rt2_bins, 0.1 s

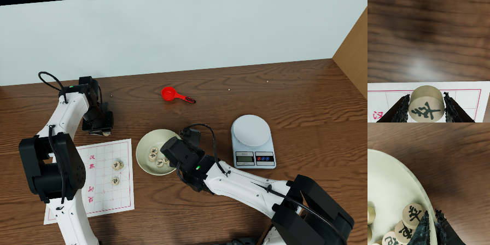R 322 -28 101, 66 9 -74, -14 -96 -24, 8. L 446 259 64, 4 0 -100, 2 -100 0, 25. Camera 23 -15 813, 50 -3 -87, -10 -99 -2

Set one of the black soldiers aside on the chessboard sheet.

0 128 128 128 128 128 128 255 128 129 122 128 129 128 194
